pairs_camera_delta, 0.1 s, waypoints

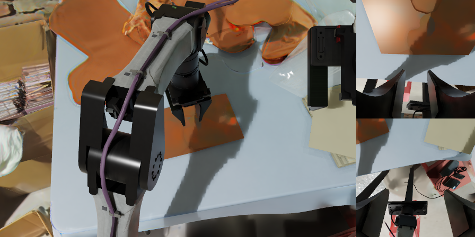R 239 -25 470, 9 6 99, 100 2 -9, 87. L 27 -4 736, 5 50 86, 96 -25 9, 33. Camera 721, -7 -51 -86

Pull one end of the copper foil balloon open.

L: position x=+24 y=+13 z=+37 rotation rx=-1.2 ry=-0.3 rz=-1.9 grip=-1
